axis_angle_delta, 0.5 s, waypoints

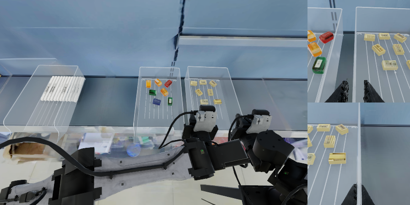R 271 -320 71, 94 -4 -34, -4 -100 1, 3. L 265 -139 108, 94 -5 -34, -5 -100 2, 19. Camera 57 9 567, 48 0 -87, 1 -100 0

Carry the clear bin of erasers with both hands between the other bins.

right gripper: 0.2
left position: 0.4 0.2 -3.8; rotation: 0.85 0.53 0.00 2.8; gripper: 1.7
